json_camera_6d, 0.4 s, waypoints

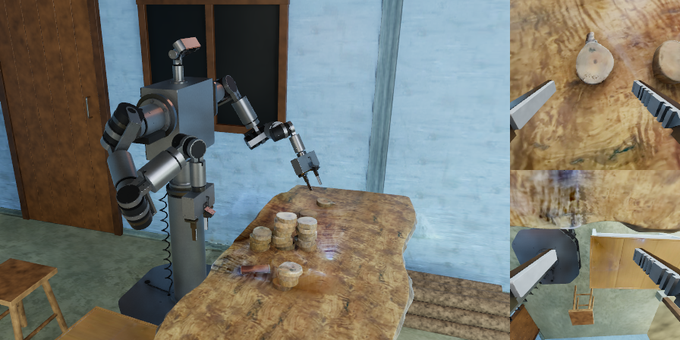R -184 206 1539, 0 94 33, -36 31 -88, 78. L 279 70 2126, 40 92 1, -62 28 -73, 78. Camera 880, 0 -94 -34
{"right": {"position": [-0.184, 0.206, 1.539], "rotation": [0.933, 0.119, -0.340, -0.360, 0.306, -0.881], "gripper": 0.078}, "left": {"position": [0.279, 0.070, 2.126], "rotation": [0.676, -0.284, -0.680, -0.620, 0.279, -0.733], "gripper": 0.078}}

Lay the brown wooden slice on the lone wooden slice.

{"right": {"position": [-0.184, 0.207, 1.539], "rotation": [0.933, 0.118, -0.341, -0.361, 0.306, -0.881], "gripper": 0.078}, "left": {"position": [0.316, 0.138, 2.121], "rotation": [0.677, -0.287, -0.678, -0.621, 0.271, -0.735], "gripper": 0.078}}
